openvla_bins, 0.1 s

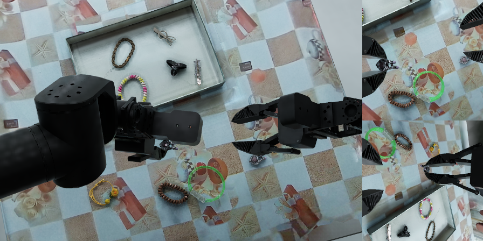R 111 22 926, -76 14 64, 0 -98 22, 38. L -41 45 938, 28 24 93, -15 97 -21, 19. Camera 1018, 0 -21 -98

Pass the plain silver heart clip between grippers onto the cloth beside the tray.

122 128 129 128 128 128 103 135 125 127 129 129 121 21
